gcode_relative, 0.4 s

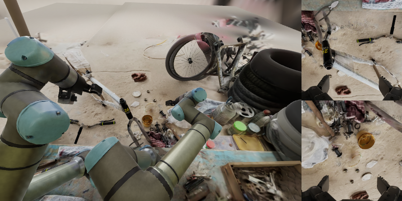R 441 -244 431, 47 25 -85, -13 97 21, 88. L 293 222 681, 45 0 -89, 2 100 1, 87. Camera -106 -68 1088, 67 -1 -74, 1 -100 3

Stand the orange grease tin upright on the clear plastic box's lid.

T1 G91 G1 X55.7 Y55.8 Z-132.0 A-5.4 B15.1 C4.9 S87.6
